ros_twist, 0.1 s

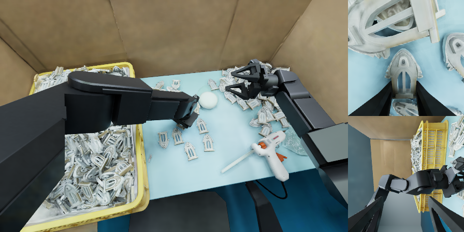R 580 -167 243, 8 100 -1, 0 -1 -100, 66. L 539 -10 14, 1 2 -100, -57 -82 -2, 34. Base. Camera 218 25 635, 50 0 -86, 0 -100 -1

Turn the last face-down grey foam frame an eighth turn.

right_twist: {linear: {x: 0.000, y: 0.000, z: 0.000}, angular: {x: 0.00, y: 0.00, z: 0.00}}
right_gripper: {position: 0.066}
left_twist: {linear: {x: -0.036, y: -0.012, z: 0.062}, angular: {x: 0.04, y: -0.07, z: 0.41}}
left_gripper: {position: 0.022}
cmd_vel: {linear: {x: 0.000, y: 0.000}, angular: {z: 0.00}}
